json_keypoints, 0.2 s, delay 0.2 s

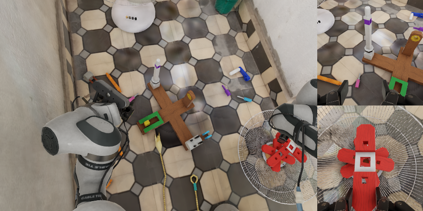R 299 -520 161, -38 -13 -92, -57 81 11, 40. L 563 133 271, 45 -51 -73, -75 -66 0, 60. Camera 308 115 1003, 27 -14 -95, -21 -97 8
{"right": {"points": [343.9, -504.0, 270.7, 315.9, -544.6, 157.2, 281.6, -495.4, 164.1]}, "left": {"points": [509.3, 194.5, 358.7, 532.8, 106.8, 270.7, 592.9, 159.1, 270.7]}}

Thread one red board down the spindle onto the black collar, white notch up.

{"right": {"points": [358.3, -468.4, 331.6, 332.6, -486.1, 215.3, 316.1, -473.8, 218.9]}, "left": {"points": [509.3, 194.5, 358.7, 532.6, 106.7, 270.7, 593.1, 159.3, 270.7]}}
